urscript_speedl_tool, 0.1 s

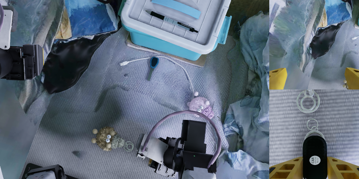R 59 937 34, -44 88 16, 35 1 94, 27. L -248 635 224, 2 87 49, 100 0 -4, 74. Camera 954, 0 97 23, 100 0 0

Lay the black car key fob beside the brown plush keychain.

speedl(in_tool([0.000, 0.004, 0.001, 0.01, -0.03, 0.03]), a=5) # right
rq_move(211) # right
speedl(in_tool([0.000, 0.000, 0.000, 0.00, 0.00, 0.00]), a=5) # left
rq_move(54) # left
